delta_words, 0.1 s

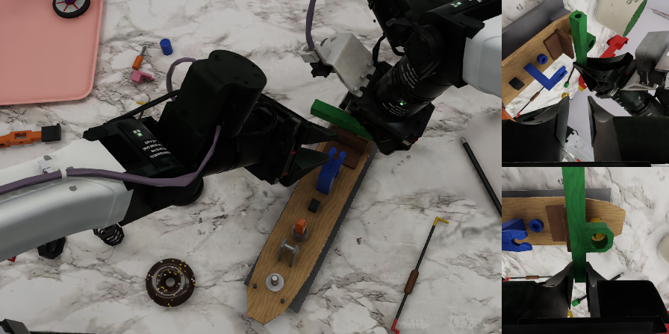R 153 606 313, -26 96 13, 48 1 88, 16. L 56 537 274, 63 62 47, 33 -76 57, 26. Camera 697, -5 91 41, 100 5 0

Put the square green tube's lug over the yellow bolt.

R down 3 tipaway 0 close 16 L right 0 tipaway 0 close 1
